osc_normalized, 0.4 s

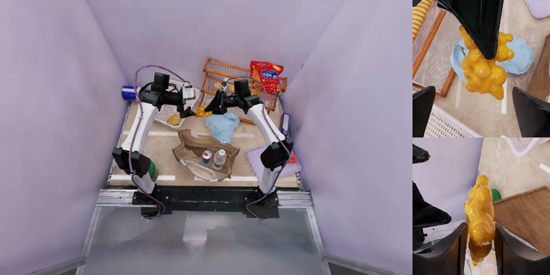R 395 9 291, 16 90 -40, 19 -43 -88, 29. L 394 79 330, 19 -90 -38, -96 -9 -27, 85. Camera -108 49 967, 45 -4 -89, 0 -100 5

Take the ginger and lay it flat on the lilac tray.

[-0.061, -0.238, 0.001, -0.017, 0.003, -0.074, 0.92, 0.112, 0.169, -0.115, -0.164, 0.049, 0.400, -1.00]
